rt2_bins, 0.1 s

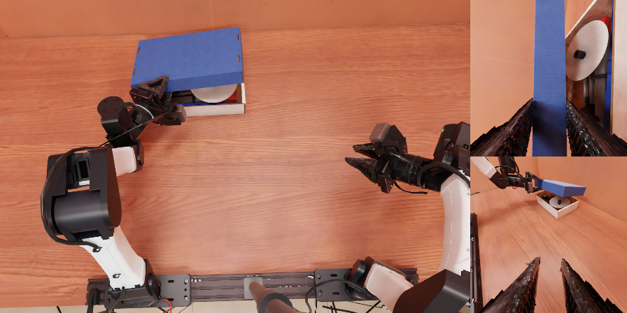R 265 -229 205, 47 71 -52, 82 -57 -3, 29. L 496 204 129, 85 -49 -18, -27 -11 -96, 43. Camera 38 30 885, 33 0 -95, -3 -100 -1

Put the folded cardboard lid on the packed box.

0 128 128 128 128 129 128 171 124 125 129 128 128 128 151
